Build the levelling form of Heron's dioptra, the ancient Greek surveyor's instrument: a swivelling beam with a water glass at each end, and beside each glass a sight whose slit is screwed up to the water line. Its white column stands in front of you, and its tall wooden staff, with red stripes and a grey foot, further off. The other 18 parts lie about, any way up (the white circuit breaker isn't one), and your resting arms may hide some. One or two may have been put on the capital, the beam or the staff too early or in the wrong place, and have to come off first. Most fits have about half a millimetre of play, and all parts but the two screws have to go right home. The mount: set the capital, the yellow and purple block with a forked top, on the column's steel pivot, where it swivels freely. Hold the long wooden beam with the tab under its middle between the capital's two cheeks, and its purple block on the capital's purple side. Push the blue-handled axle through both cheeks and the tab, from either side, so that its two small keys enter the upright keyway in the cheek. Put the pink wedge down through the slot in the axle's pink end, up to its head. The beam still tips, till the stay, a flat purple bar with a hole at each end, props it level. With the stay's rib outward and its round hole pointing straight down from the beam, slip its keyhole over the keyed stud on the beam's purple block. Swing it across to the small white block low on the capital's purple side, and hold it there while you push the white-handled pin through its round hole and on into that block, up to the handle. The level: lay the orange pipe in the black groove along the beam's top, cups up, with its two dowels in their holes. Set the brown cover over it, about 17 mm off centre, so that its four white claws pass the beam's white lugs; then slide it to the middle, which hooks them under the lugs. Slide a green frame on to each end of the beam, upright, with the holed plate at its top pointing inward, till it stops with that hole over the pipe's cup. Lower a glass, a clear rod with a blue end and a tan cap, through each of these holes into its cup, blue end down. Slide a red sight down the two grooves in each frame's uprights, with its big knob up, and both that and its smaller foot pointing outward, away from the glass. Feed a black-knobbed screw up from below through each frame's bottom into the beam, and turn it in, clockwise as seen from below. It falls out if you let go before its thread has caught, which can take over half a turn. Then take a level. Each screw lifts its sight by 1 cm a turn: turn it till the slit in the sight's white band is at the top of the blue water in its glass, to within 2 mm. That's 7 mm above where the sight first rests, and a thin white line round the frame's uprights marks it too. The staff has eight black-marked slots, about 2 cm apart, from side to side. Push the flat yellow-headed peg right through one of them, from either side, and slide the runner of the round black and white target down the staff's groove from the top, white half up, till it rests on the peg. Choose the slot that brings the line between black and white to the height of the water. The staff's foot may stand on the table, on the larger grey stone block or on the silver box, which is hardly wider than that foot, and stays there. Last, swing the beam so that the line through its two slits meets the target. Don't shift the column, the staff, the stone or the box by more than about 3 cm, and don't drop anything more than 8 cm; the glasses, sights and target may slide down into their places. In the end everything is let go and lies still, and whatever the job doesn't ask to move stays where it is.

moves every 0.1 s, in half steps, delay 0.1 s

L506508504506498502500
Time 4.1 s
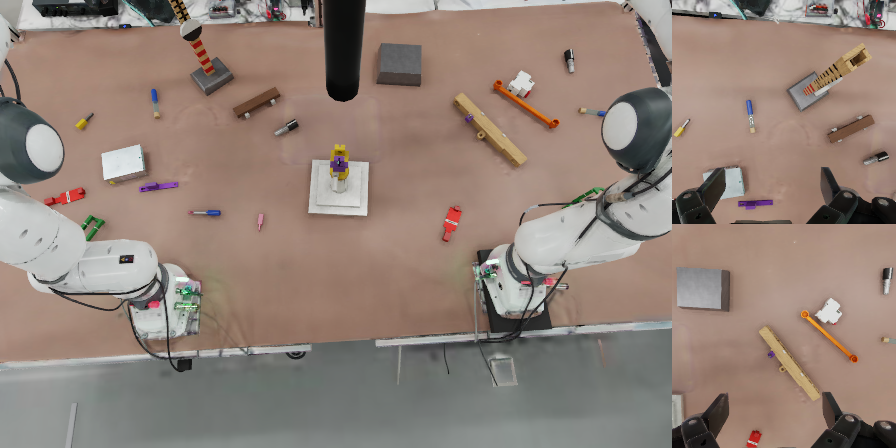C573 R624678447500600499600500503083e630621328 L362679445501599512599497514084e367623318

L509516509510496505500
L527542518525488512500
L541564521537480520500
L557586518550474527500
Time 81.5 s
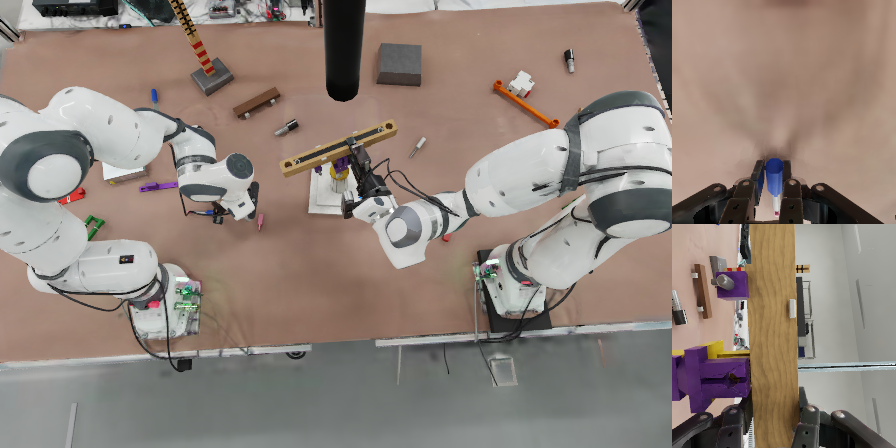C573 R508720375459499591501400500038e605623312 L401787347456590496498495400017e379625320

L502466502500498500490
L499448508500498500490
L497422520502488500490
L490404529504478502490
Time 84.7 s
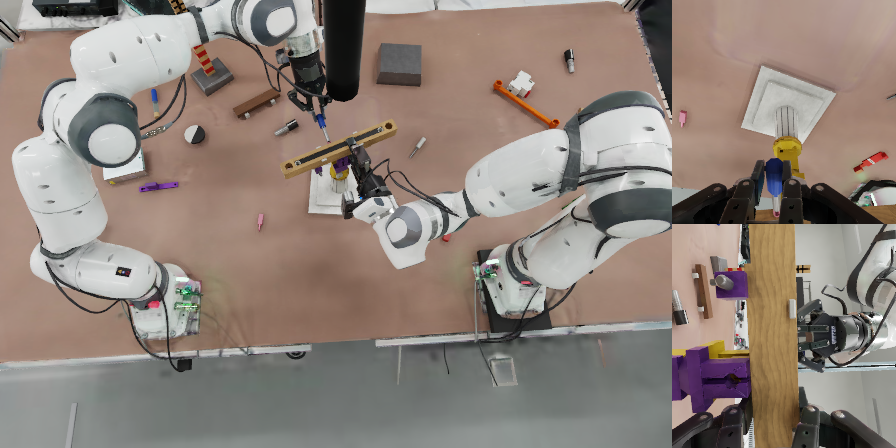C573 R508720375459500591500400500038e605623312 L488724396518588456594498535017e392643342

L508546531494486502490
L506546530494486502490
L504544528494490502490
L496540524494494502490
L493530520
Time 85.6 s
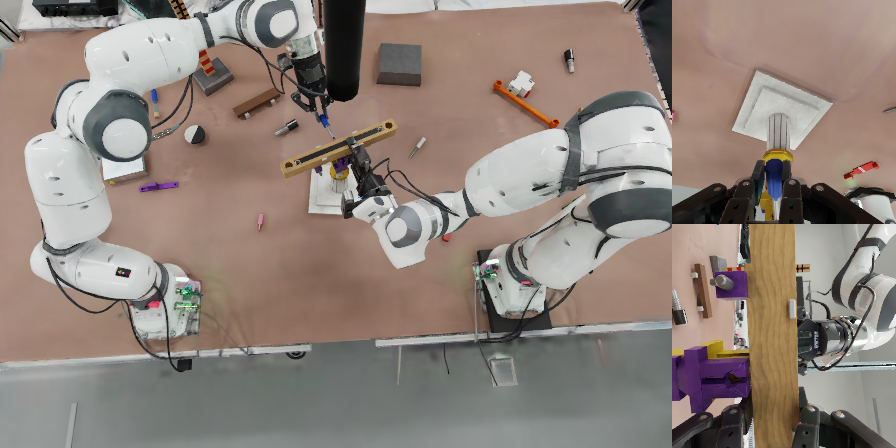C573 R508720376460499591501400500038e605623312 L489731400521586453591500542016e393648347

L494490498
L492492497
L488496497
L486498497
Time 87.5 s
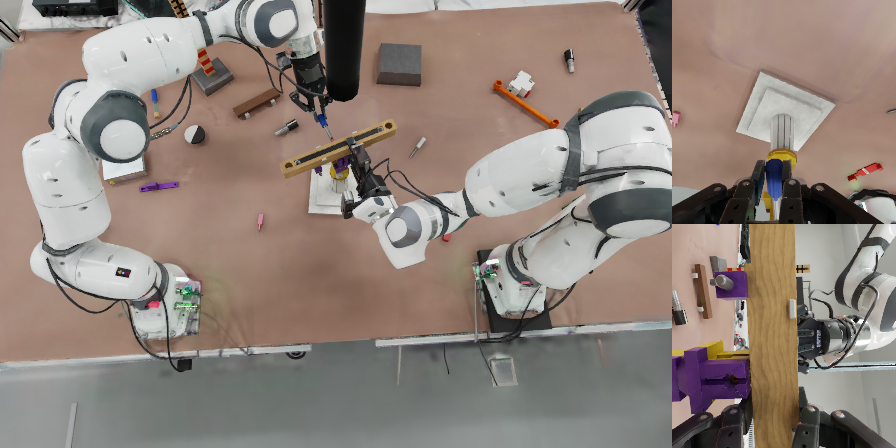C573 R508720375459499591501400500038e605623312 L488730399520587454591501541016e393647346

L498502502517496509490
L496500500521496511490
L500500498515496511490
L502500496509496509490
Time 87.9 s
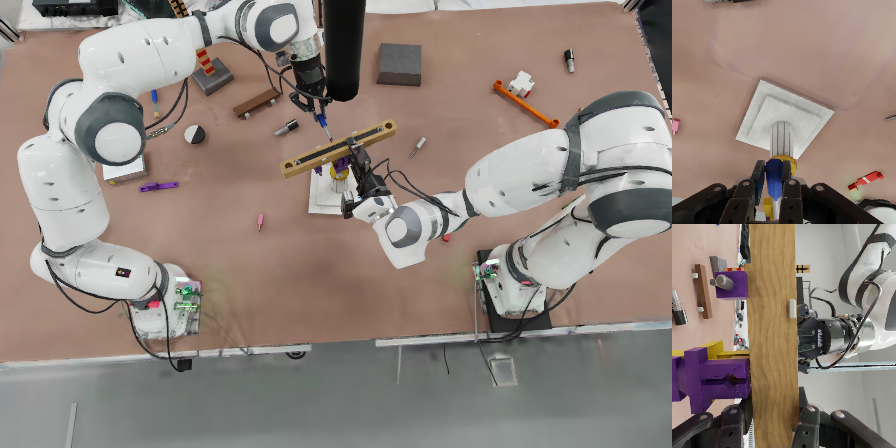C573 R508720375459499591501400500038e605623312 L488730399517591461591500541016e392644343

L502502500506496504490
L504506506504496502490
L503506508504496502490
L504504506
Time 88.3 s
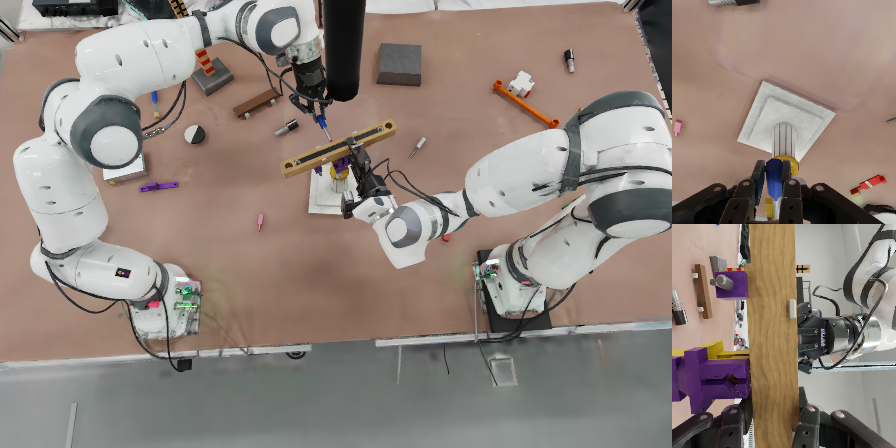C573 R508720375459499591501400500038e605623312 L488730399516591462591501541016e392643342

L504502504
L504502502
hold
hold
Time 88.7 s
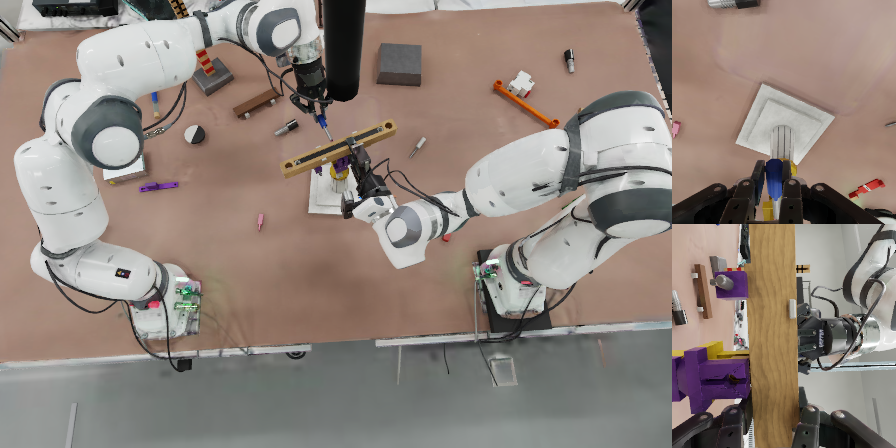C573 R507720375459499591501400500038e605623312 L488730399516592464591501542016e393643341

hold
hold
hold
hold
hold
L502500496
L502500494
L502500494
L502500494
L502500496
L502500496
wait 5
L502498498
L502498496
L502498496
L502498496
L502500496
L502500496
hold
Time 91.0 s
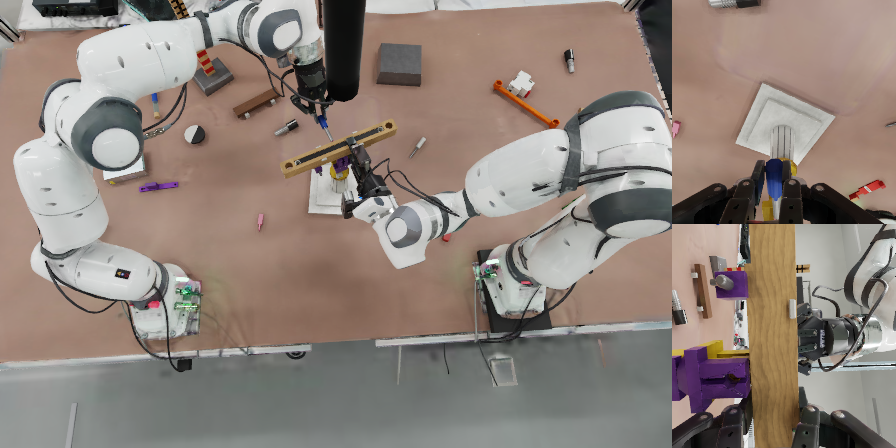C573 R508720375459499591501400500038e605623312 L488730398515592464591501542016e393642341

hold
hold
L502498500
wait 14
L504498498
L504498494
L507498492
L507498492
L505500492
L505500492
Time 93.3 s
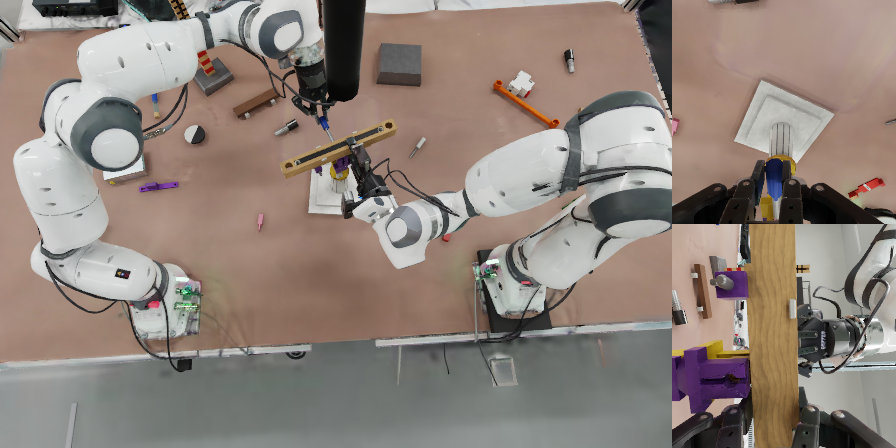C573 R508720375459499591501400500038e605623312 L489730397516592464591501542016e393642341

L503502492
L503502492
L502502494
L502502494
L502502494
L502502494
L502502494
L500500496
hold
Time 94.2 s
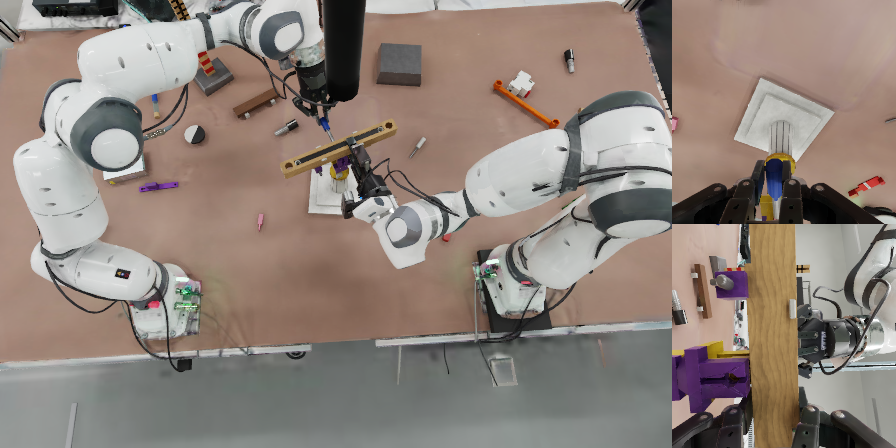C573 R508720375459499591501400499038e605623312 L490730397516592463591501542016e393642341

hold
hold
hold
hold
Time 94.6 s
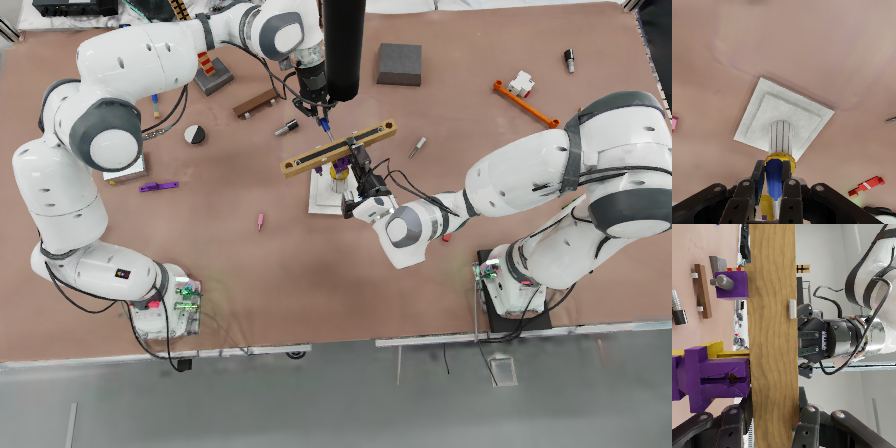C573 R508720375459499591501400499038e605623312 L490730396516592464591501542016e393642340

hold
L502502496
L505500490
L507500486500502502490
L509500485
L509498483502504502490
L509498483
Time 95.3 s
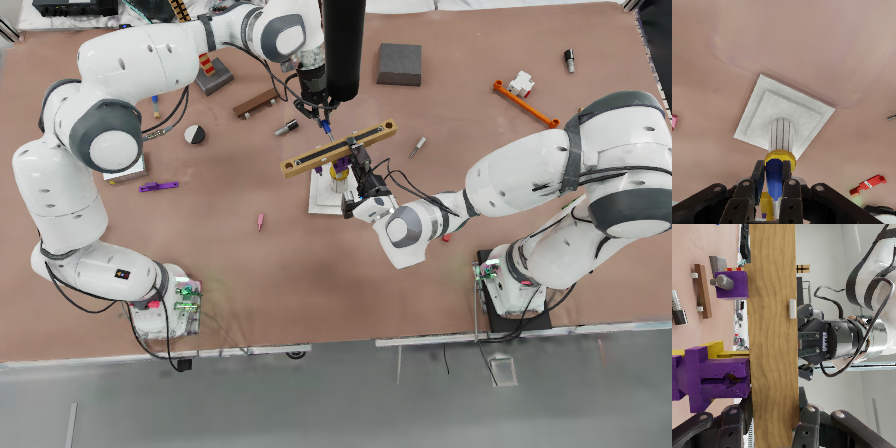C573 R508720375459499591501400499038e605623312 L491730395515592464591501542016e394641340

L507498486
L507500488
L506500494
L504500496
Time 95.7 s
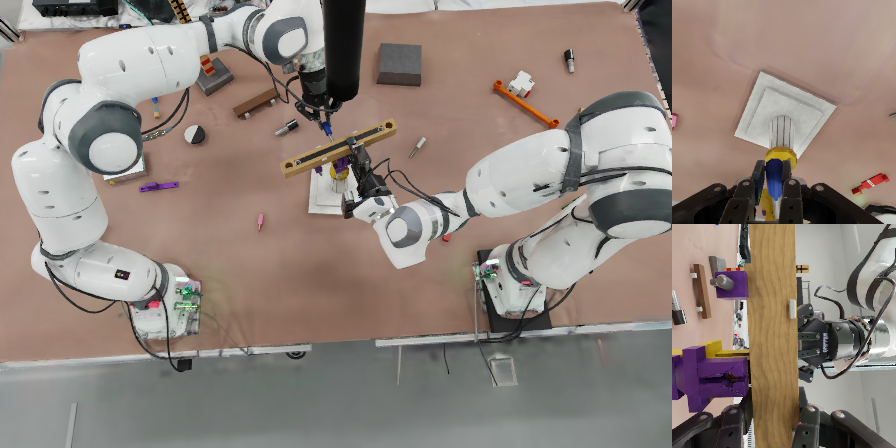C573 R508720375459499591501400499038e605623312 L491730393515592464591501541016e394641339

hold
hold
hold
R498502500498500500514
R498502500498500500506
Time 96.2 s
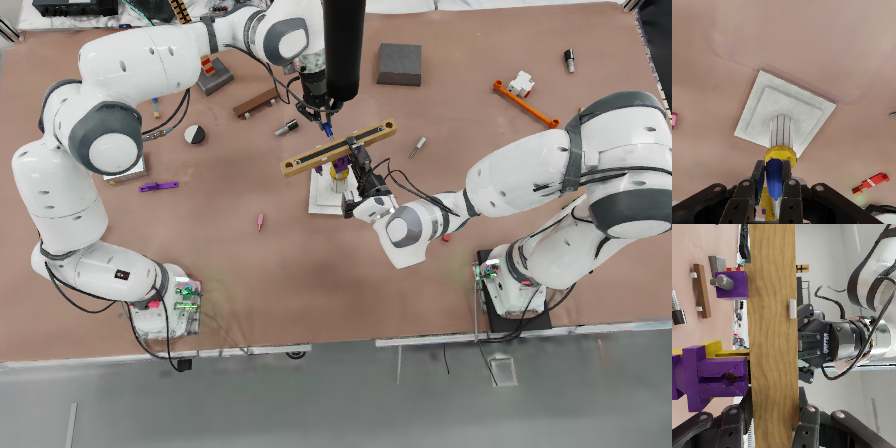C573 R508720375459499591501400499038e605623312 L492730392515592464591502541016e394641339

R498502500498500500506
hold
R500504500
R500506500
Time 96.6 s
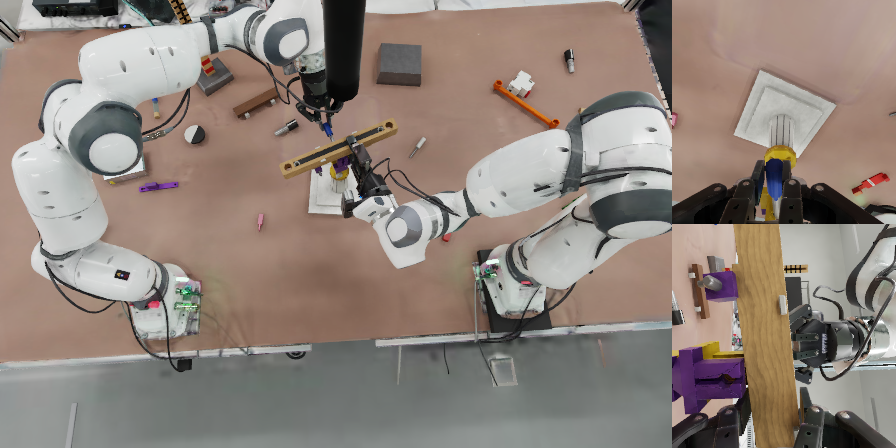C573 R508719375459499591501400499044e605623312 L492730392515592464591502541016e394641339

R500506500
R500506500
R500506500
R500506500
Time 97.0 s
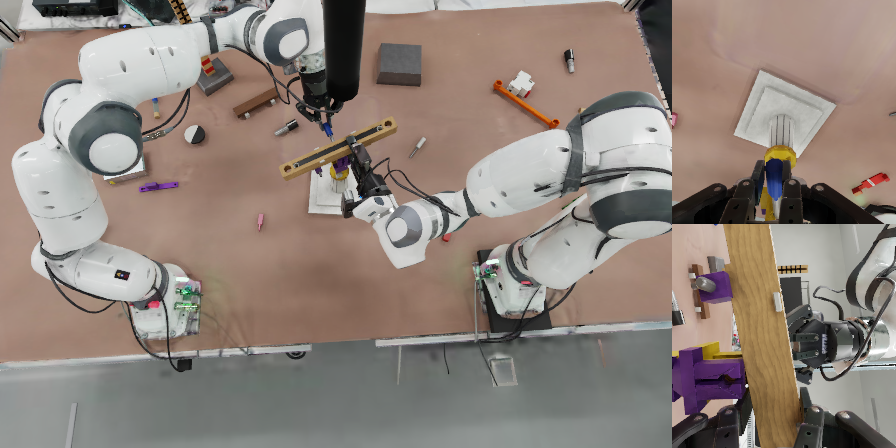C573 R507719375459499591501400499044e605623312 L492730392515592464591501541016e394641339

R502506500
R502506502
R502504502
R502504500
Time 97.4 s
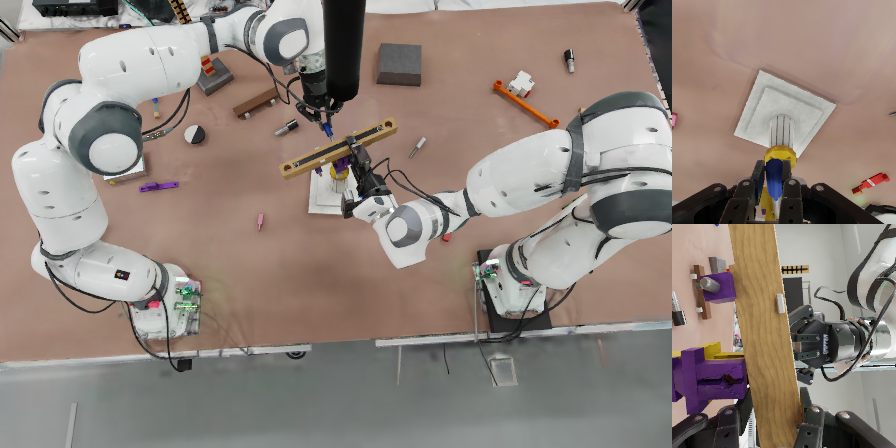C573 R507719375459499591501400500044e606622312 L492730392515592464591502541016e394641339

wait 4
L502500496
L505500488
L507500482
L510500477
L510500477
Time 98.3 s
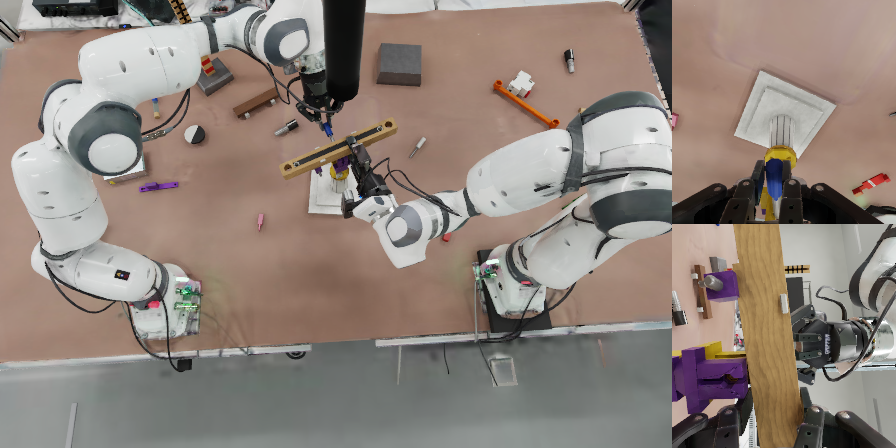C573 R507720375459500591501400500044e606622312 L492730392514592465591502541016e394640338

L509502479
L509502479
L507502480
L507502480
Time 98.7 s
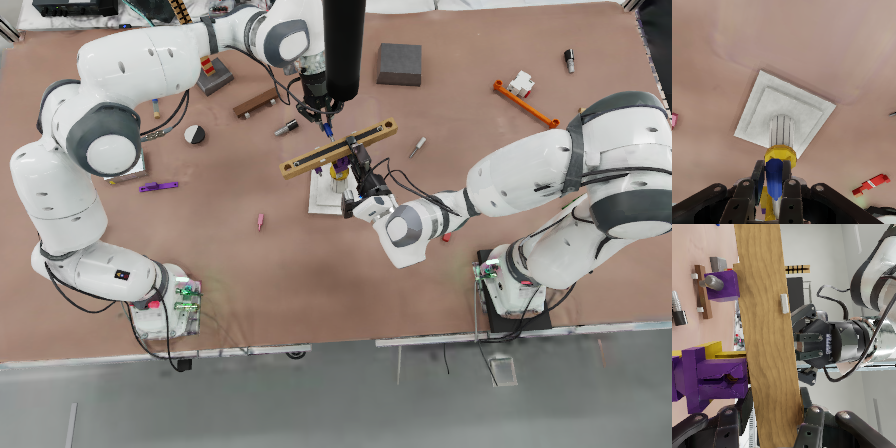C573 R507720375459500591501400500044e606622312 L492729392514593465591501541016e394640338

L507502480
L507502482
L507502484
L505502488
L502504494
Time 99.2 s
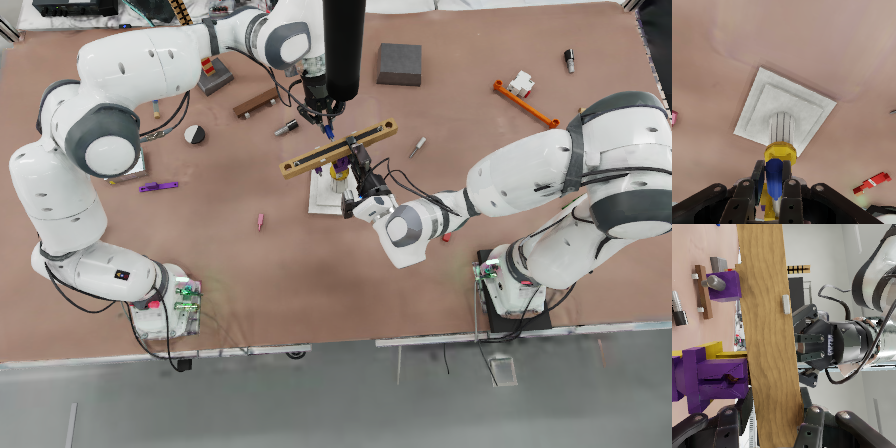C573 R507720375459500591501400500044e606622312 L493729390514593465591502540016e394639337

L500504496
L500504496
L500504496
L500504496
hold
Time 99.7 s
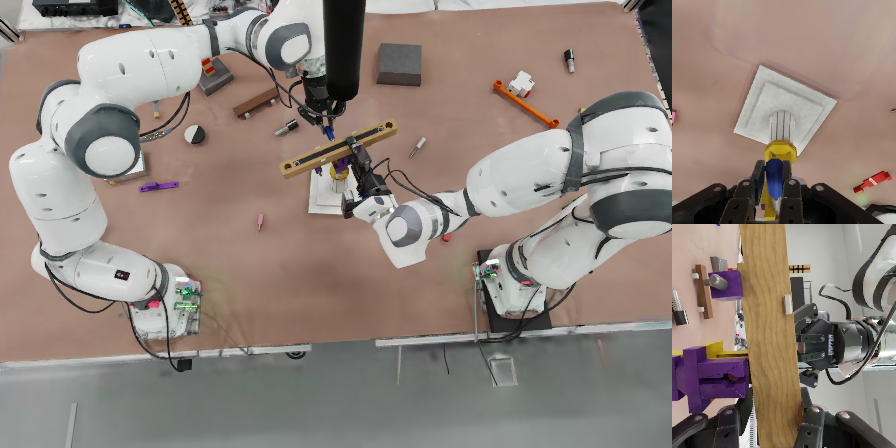C573 R508720375459500591501400500044e606622312 L493729389514593465591502541016e394639337

hold
hold
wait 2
L500502496
L503500490
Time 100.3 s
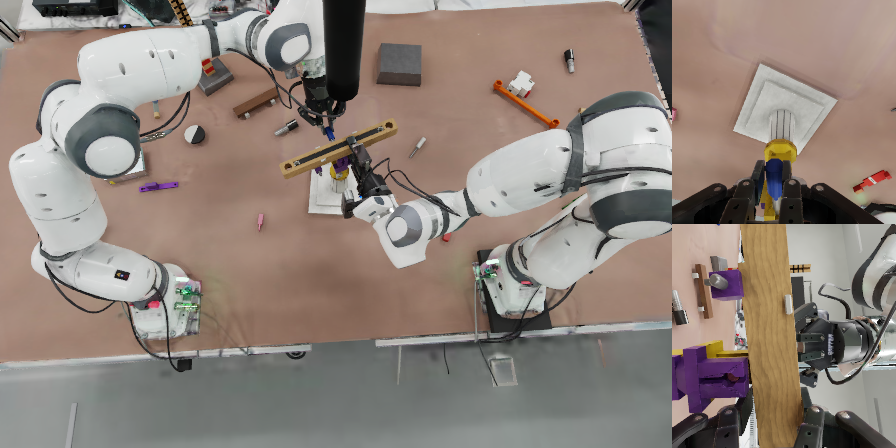C573 R508720375459500591501400500044e606622312 L493730389514592464591502541016e394639337

L507500484
L509500479
L512500475
L512500473
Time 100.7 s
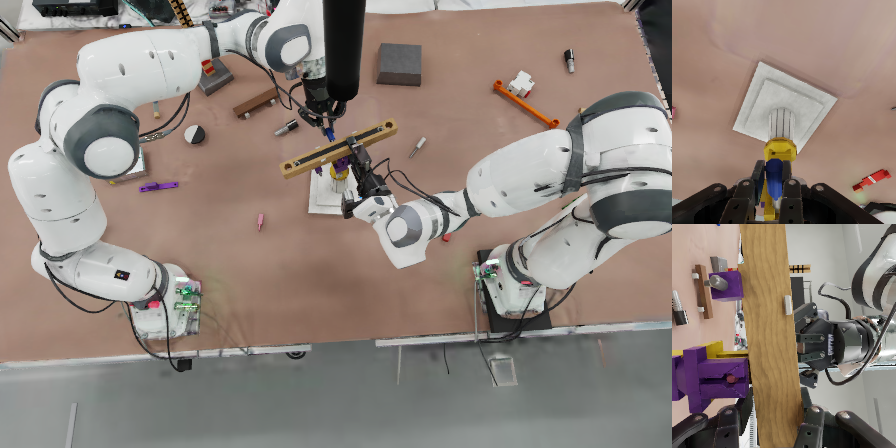C573 R508720375459500591501400500044e606622312 L494730388515592464591501541016e394639337

L512500471
L512500471498500500490
L510500473
L510498473
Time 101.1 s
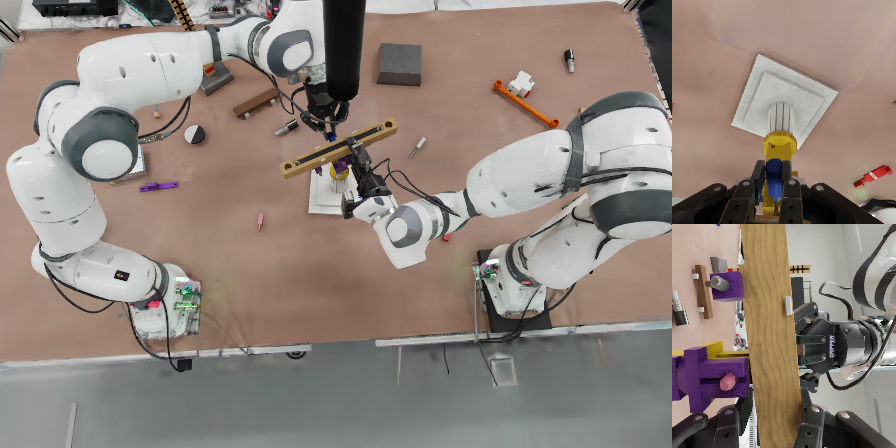C573 R508720375459500591501400500044e606622312 L495730385515592464591501541016e394638335

L510498477
L509498479
L507498480
L507498482
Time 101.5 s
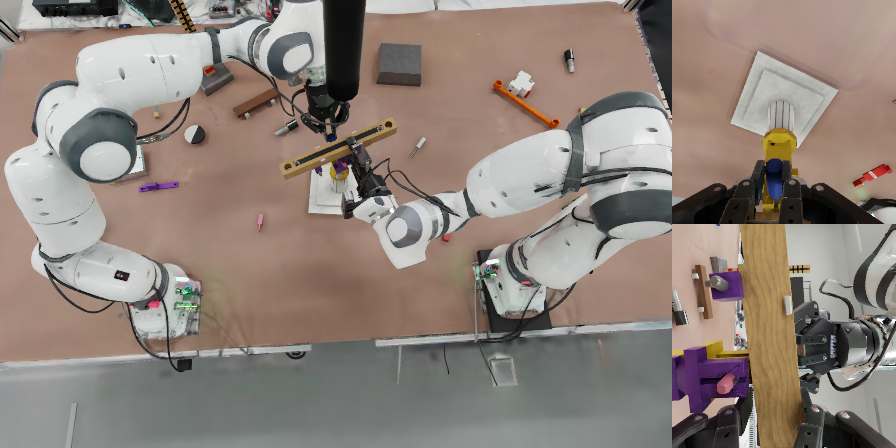C573 R508720375459500591501400500044e606622312 L496730384515592464591501541016e394637335

L507498484
L505498486
L505498486
L505498486
L505498488
L505498488
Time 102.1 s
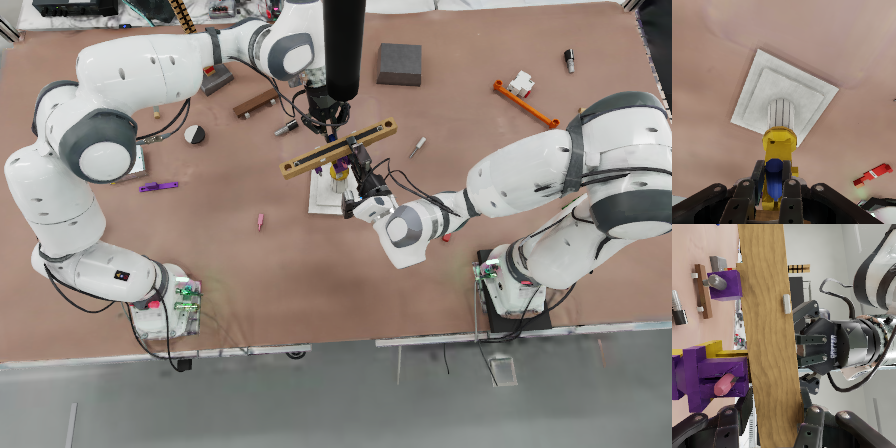C573 R508720375459500591501400500044e605622312 L496730383515592464591501541016e394637334

L503498490
L503498490
L503498490
L503498490
L503500490
L503500490
L503500490
L503500490
L503500490
L503500490
L503498488
L505498488
L505498488
L505498488
L505498488
L505498488
L505498488
L505498488
L503498488
L505498488
L505498488
L505498488
L505498488
L505498488
L505498488
R498500500500500500526 L505498488
R498500502500500500526 L505498488
R498500502500500500526 L505498488
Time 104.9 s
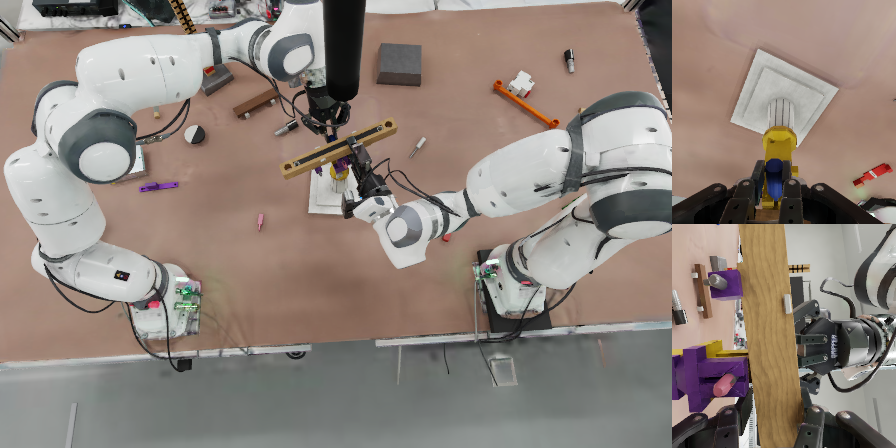C573 R508720375460500591501400500051e605623312 L496730383515592464591501541016e394637334

R498498502500500500513 L505498488
R498496502 L503498488
R500496502 L503498488
L505498488
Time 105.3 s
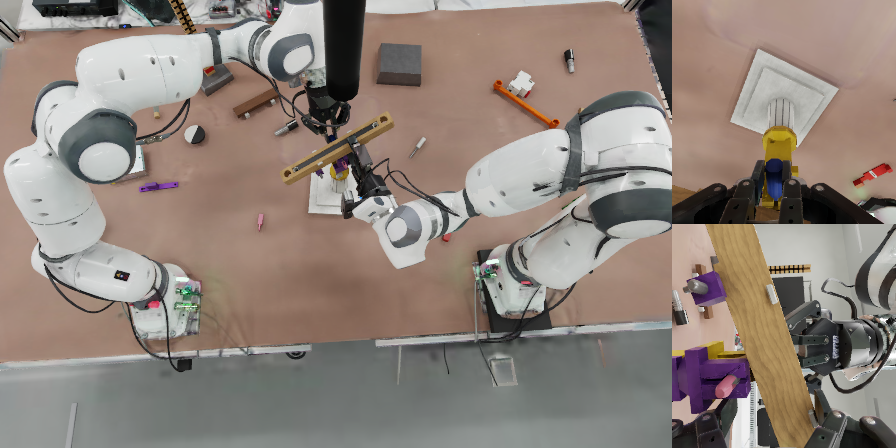C573 R508720375460500591501400500070e605623312 L496730383515592464591501541016e394637334

L505498488
L503498488
L503498488
L503498488
L503498488
L503498488
L503498488
L503498488
L503498488
L503498488
L503498488
L503498488
L503498488
L503498488
L503498488
L505498488
L503498488
L503498488
R503494492 L503498488
R503492488 L505498488
R510482473 L503498488
R517472457 L503498488
R528460444498500500500 L505498488
R536450436496500498500 L505498488
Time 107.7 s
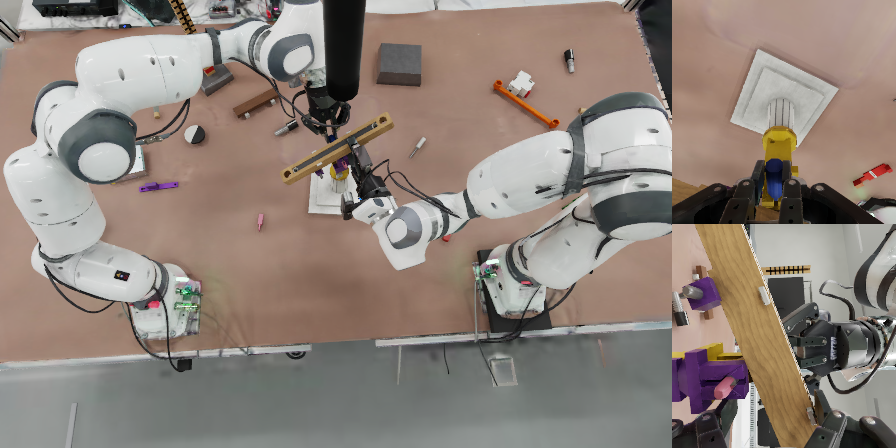C573 R508719373460501591500400501070e607622310 L496730383515592464591501541016e394637334

R540446444486500495500 L503498488
R541444455479498491500 L505498488
R540446476465498486500 L505498488
R540446497455498483500 L505498488
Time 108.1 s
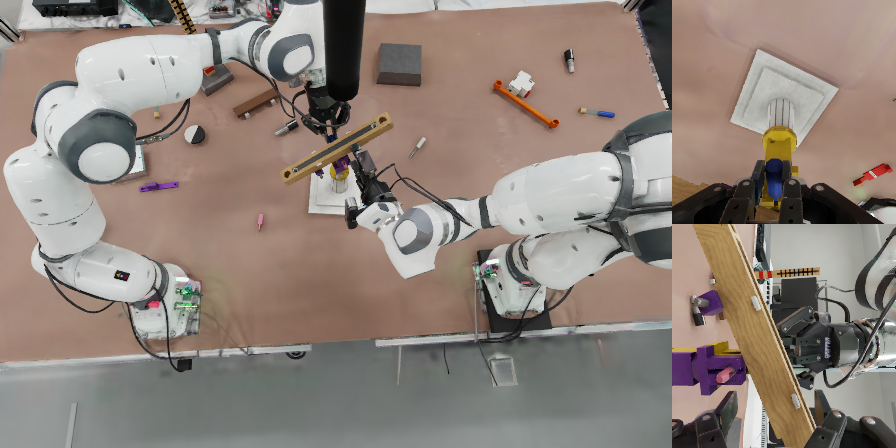C573 R510716367459512591495401511070e618619299 L496730383515592464591501541016e394637334

R537450512443498480500 L503498488
R533456518437498478500 L505498488
R527464522433496478500 L505498488
R515472521439498480500 L505498488
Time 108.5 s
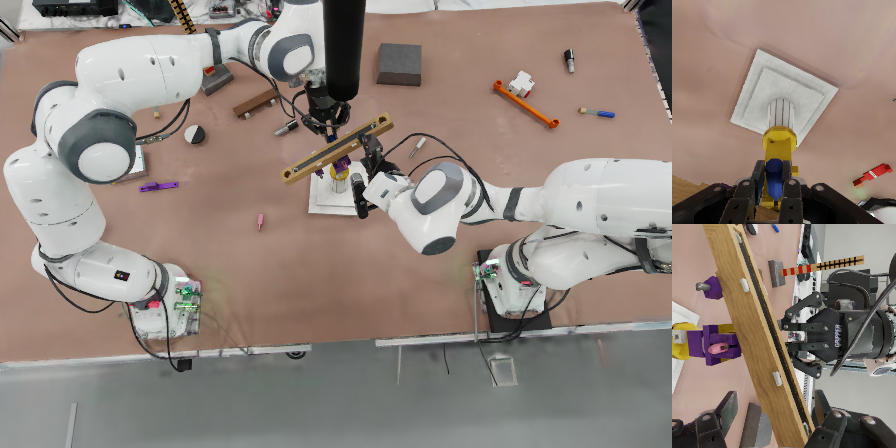C573 R516710369463545582482411541070e634619289 L496730383515592464591501541016e394637334

R505484514451496485500 L505498488
R503492512447496483500 L503498488
R503498508445496480500 L505498488
R500500504453496481500 L505498488
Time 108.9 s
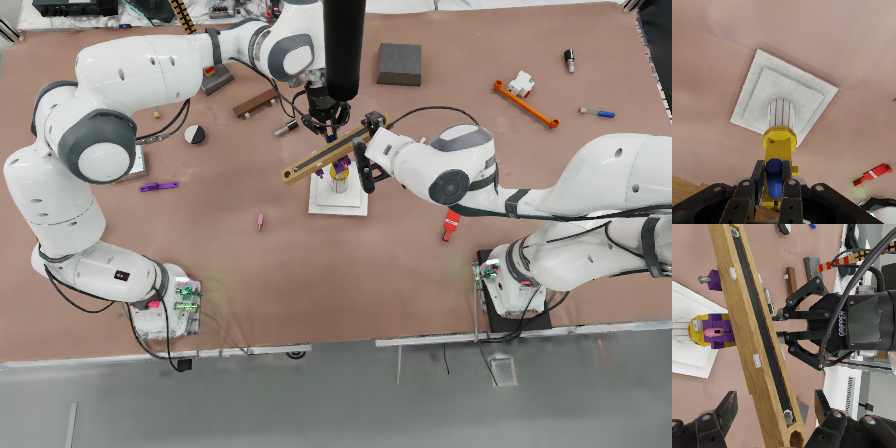C573 R518706373467569565474427564070e640619291 L496730383515592464591501541016e394637334

R501500510447496477500 L503498488
R503504510440498472500 L503498488
R501506514430496467500 L503498488
R495502520426494465500 L503498488
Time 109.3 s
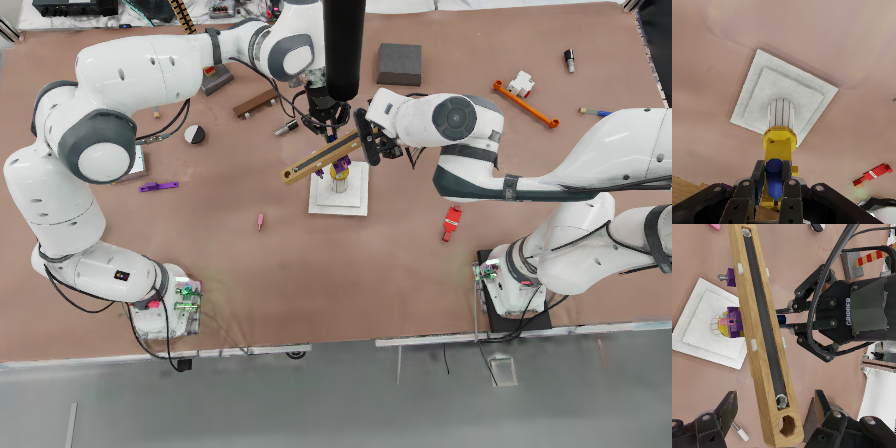C573 R522702375474587543467450580070e643619299 L496730383515592464591501541016e394637334

R487504521430494467500 L505498488
R481506519436494468500 L505498488
R475512512450496475500 L503498488
R472514504461496479500 L503498488
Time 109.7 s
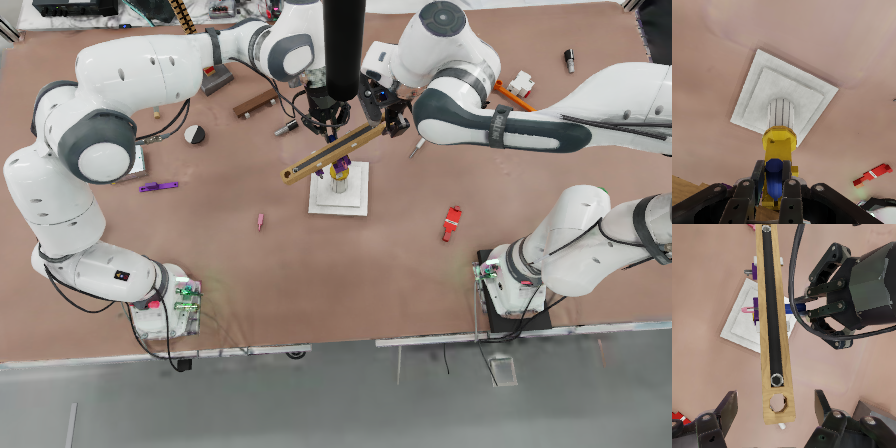C573 R525700380486598511461484591070e636618307 L496730383515592464591501541016e394637334

R472516494475496484500 L505498488
R479516487485496489500 L503498488
R483514483489498491500 L503498488
R487512479490498493500 L505498488
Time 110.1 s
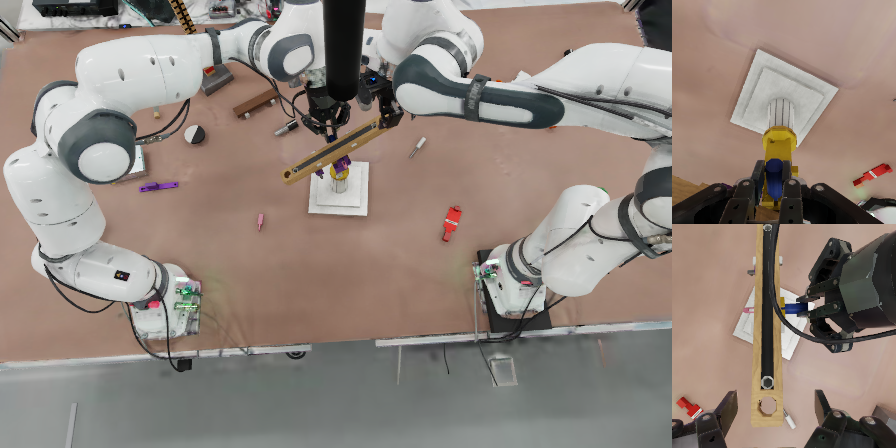C573 R523700382491600501459495591070e627618312 L496730383515592464591501541016e394637334

R489510479490498495500 L505498488
R489510481490498495500 L503498488
R491510487492498495500 L503498488
R492510495 L503498488
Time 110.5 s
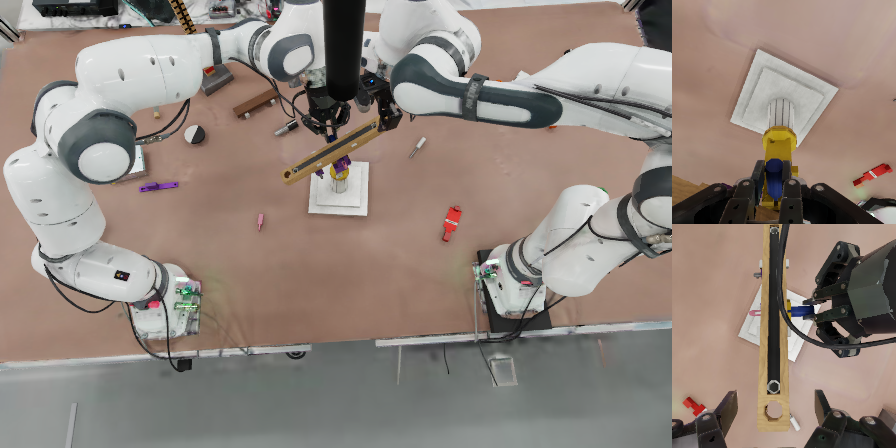C573 R523701380492600499459498591070e626618312 L496730383515592464591501541016e394637334

R494508500 L503498488
R498504502 L503498488
L505498488
R502496498 L503498488
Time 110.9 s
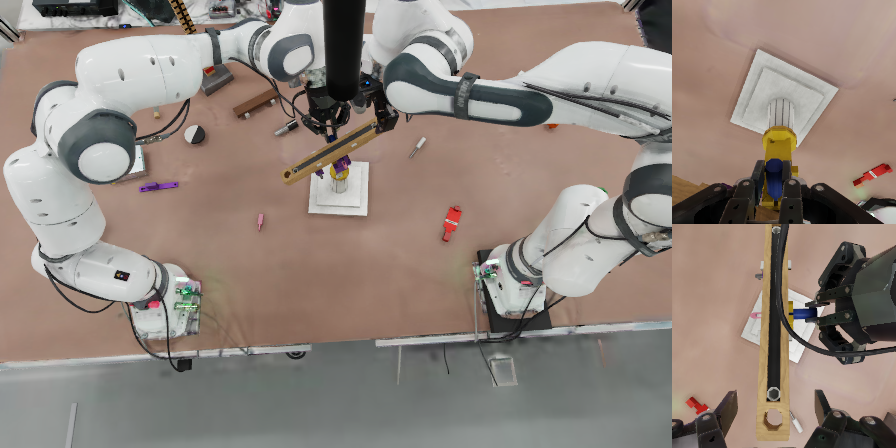C573 R522702380494600497458500591070e624619313 L496730383515592464591501541016e394637334

R502496498 L503498488
R502496498 L503498488
R504498496 L505498488
R504498496 L503498488
R504498496 L503498488
R504498496 L503498488
R504498496 L503498488
R502502496 L503498488
R502506494502502500500 L503498488
R501516490 L503498488
R499526488502504498500 L503498488
R499538488504506498500 L503498488
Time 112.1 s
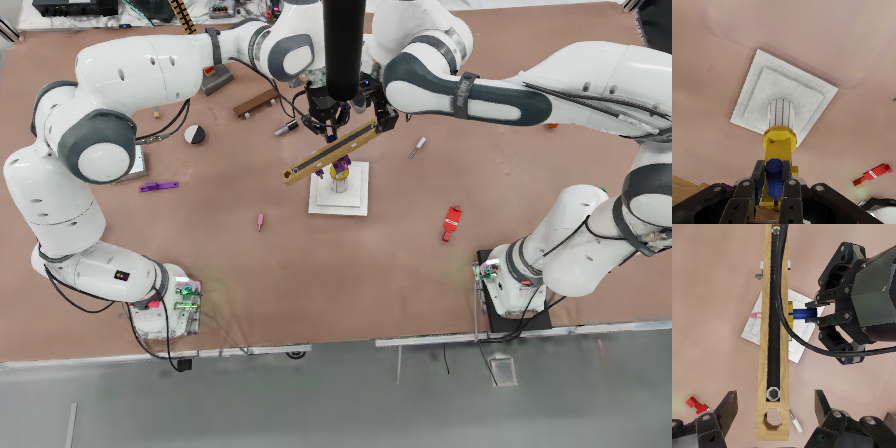C573 R522702380494600497458501591070e623619313 L496730383515592464591501541016e394637334

R495544490504506500500 L503498488
R492546495506506500500 L503498488
R494546500506506500500 L503498488
R494542502506506500500 L503498488
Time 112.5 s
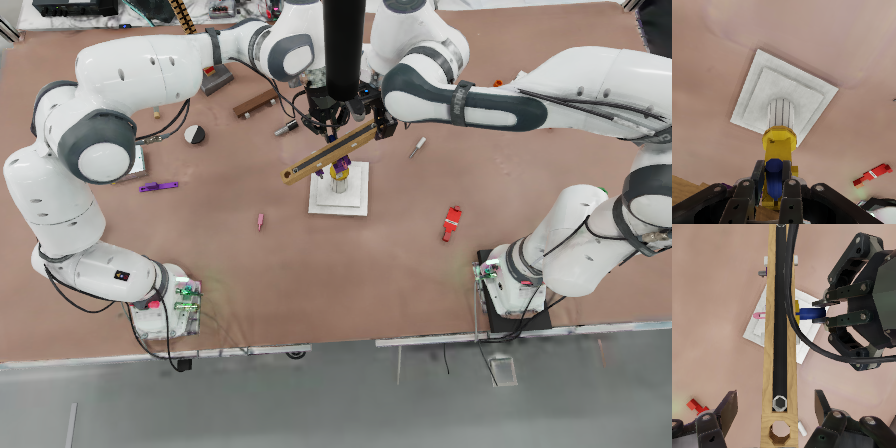C573 R522707378495600496458501591070e623619313 L496730383515592464591501541016e394637334

R492540503506506500500 L503498488
R492536505506506500500 L503498488
R490532505506506500500 L503498488
R490528507504504500500 L503498488
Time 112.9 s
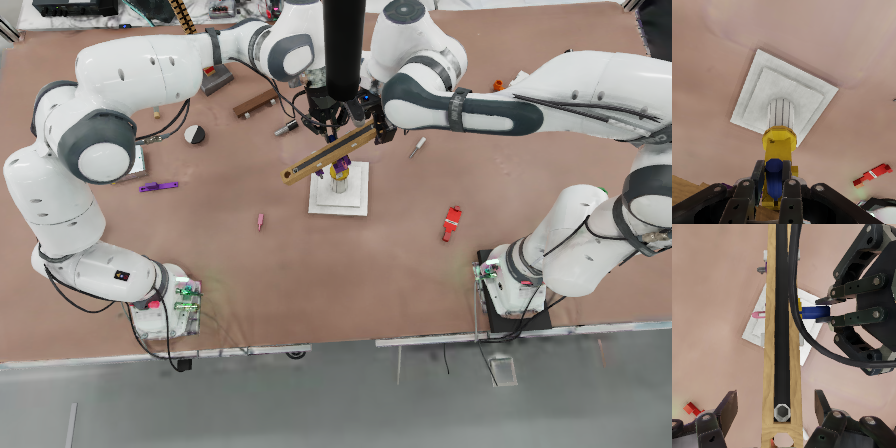C573 R522711377494600497459501591070e623619313 L496730383515592464591501541016e394637334

R490524507504504500500 L503498488
R490520507504504500500 L503498488
R490516507504504500500 L503498488
R490516507504504500500 L503498488
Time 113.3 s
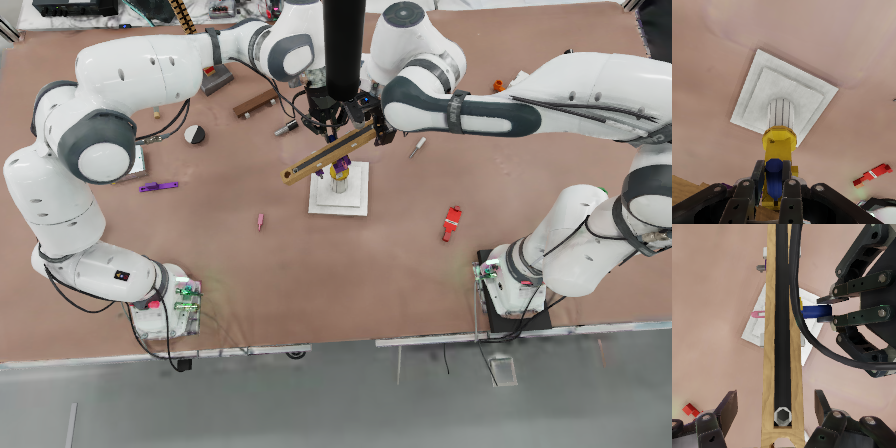C573 R522712377495600497459501591070e623619313 L496730383515592464591501541016e394637334

R490514507504504500500 L503498488
R492514507 L503498488
R494510506 L503498488
R498506506 L503498488
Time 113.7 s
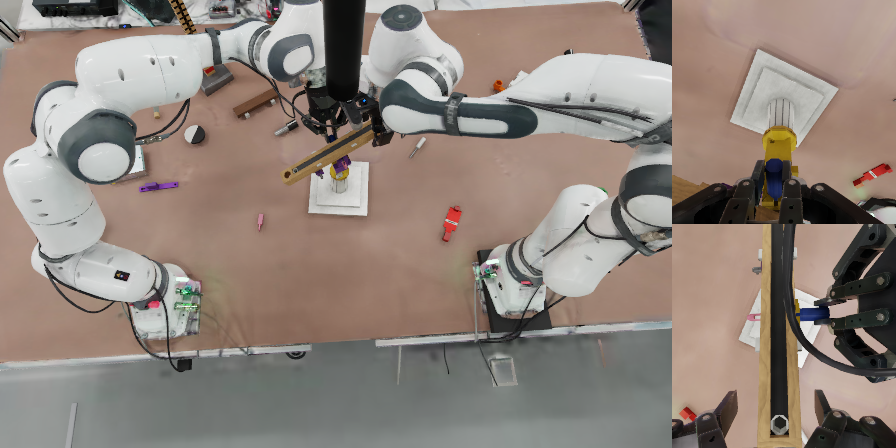C573 R521714377494600498460500592070e622619313 L496730383515592464591501541016e394637334

R502500506 L503498488
R504496506 L503498488
R504496504 L503498488
R504496504 L503498488
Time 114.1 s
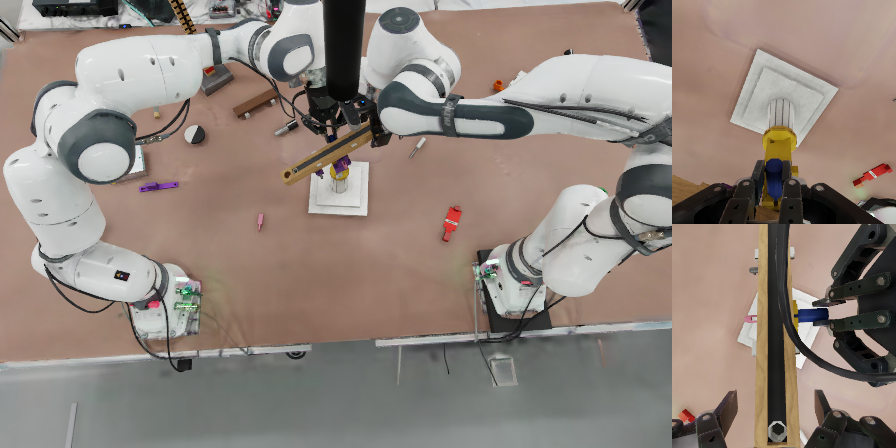C573 R520715378494600498461500592070e621619314 L496730383515592464591501541016e394637334

R502496502 L503498488
R502496502 L503498488
R502496502 L503498488
R502496502 L503498488
R502496502 L503498488
